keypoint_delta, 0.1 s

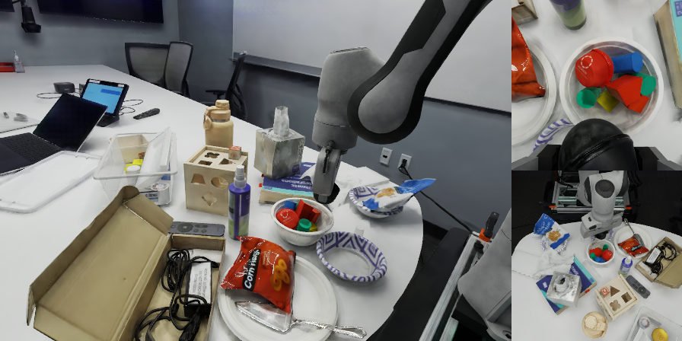R 174 303 541, 3 100 0, 36 -1 93, 53. Camera 459, 3 44 90, 100 -6 0

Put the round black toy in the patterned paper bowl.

R499502501505501510501498496
